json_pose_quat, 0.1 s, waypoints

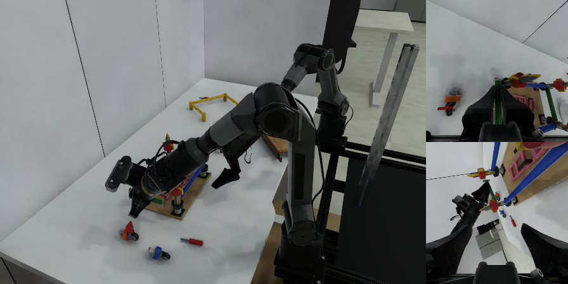R 252 234 115, 40 84 -36, -34 -23 -91, 99. L 400 349 75, 63 -29 -72, 5 -91 41, 12. Camera -31 842 643, 34 -77 -55, -91 -41 0
{"right": {"position": [0.252, 0.234, 0.115], "rotation": [0.562, -0.781, 0.264, -0.065], "gripper": 0.099}, "left": {"position": [0.400, 0.349, 0.075], "rotation": [0.190, 0.923, 0.094, 0.320], "gripper": 0.012}}

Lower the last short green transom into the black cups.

{"right": {"rotation": [0.561, -0.782, 0.262, -0.064], "gripper": 0.100}, "left": {"position": [0.392, 0.333, 0.069], "rotation": [0.221, 0.925, 0.086, 0.296], "gripper": 0.000}}
